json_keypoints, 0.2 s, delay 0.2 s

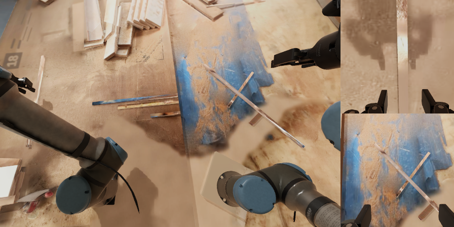R 372 -367 400, 46 0 -89, -1 -100 0, 87. L 489 781 46, 0 -2 -100, -19 98 -2, 48. Camera 75 -18 755, 36 0 -93, 0 -100 0
{"right": {"points": [317.0, -367.1, 506.8, 372.5, -313.5, 400.4, 371.9, -420.7, 400.1]}, "left": {"points": [489.0, 784.2, 166.0, 482.8, 814.5, 45.3, 495.4, 748.1, 46.9]}}

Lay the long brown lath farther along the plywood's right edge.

{"left": {"points": [488.1, 784.2, 125.1, 481.8, 814.5, 4.3, 494.5, 747.9, 6.0]}}
